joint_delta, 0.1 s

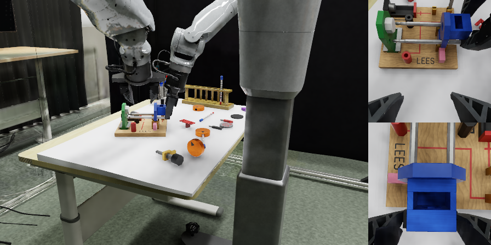R joints -21 -34 -22 -106 101 30 -31, 359 -187 65, 25 13 -96, 45 -89 -1, 54. L joints 15 -55 18 -106 -84 37 17, 371 -36 144, 22 -44 -87, -89 -46 1, 49. Camera -139 736 389, 41 -85 -32, -90 -43 0

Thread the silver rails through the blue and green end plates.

R501495502505503502500459 L500500500500500500500501
